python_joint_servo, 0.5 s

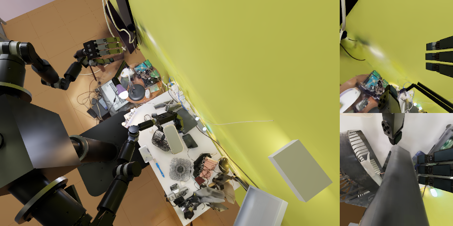R joints 133 -102 -151 -10 130 -48 -119, 481 -145 42, -30 -69 -65, -87 48 -11, 80, tips -112 -53 139, -131 -139 135, -109 -163 137, -85 -182 130. L joints -72 -79 -159 72 -138 -111 -36, 416 444 295, 78 2 -63, 63 -1 78, 114, tips -112 41 144, -161 174 130, -136 197 129, -109 216 121. Camera 393 -329 1278, 13 22 -97, 85 -52 0
right.servo_j([2.330, -1.779, -2.637, -0.183, 2.264, -0.839, -2.084])
right.gripper.move(0.080)
right.move_thumb(-0.112, -0.053, 0.139)
right.move_index(-0.131, -0.139, 0.135)
right.move_middle(-0.109, -0.163, 0.137)
right.move_ring(-0.085, -0.182, 0.130)
left.servo_j([-1.260, -1.373, -2.770, 1.252, -2.400, -1.939, -0.627])
left.gripper.move(0.114)
left.move_thumb(-0.112, 0.041, 0.144)
left.move_index(-0.161, 0.174, 0.130)
left.move_middle(-0.136, 0.197, 0.129)
left.move_ring(-0.109, 0.216, 0.121)

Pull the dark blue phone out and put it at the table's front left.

right.servo_j([2.303, -1.788, -2.705, -0.133, 2.222, -0.820, -1.983])
right.move_thumb(-0.111, -0.053, 0.139)
right.move_index(-0.129, -0.134, 0.125)
left.servo_j([-1.262, -1.375, -2.770, 1.261, -2.399, -1.934, -0.633])
left.move_middle(-0.135, 0.196, 0.130)
left.move_ring(-0.109, 0.215, 0.122)
